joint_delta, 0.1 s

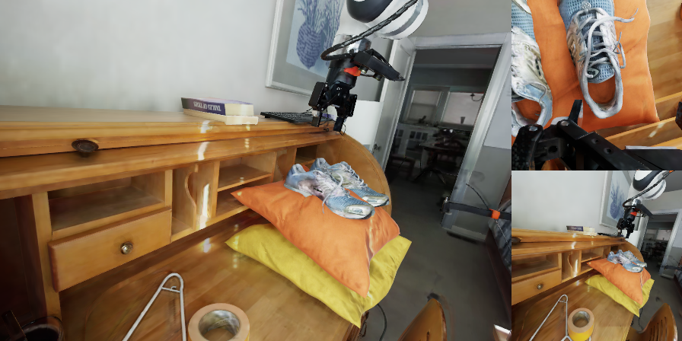R joints -6 2 -14 -100 7 106 -1, 570 -179 419, 8 8 -99, 36 93 10, 85. Camera 368 468 472, 51 -82 -27, -83 -55 11

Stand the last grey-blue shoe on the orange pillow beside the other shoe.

done
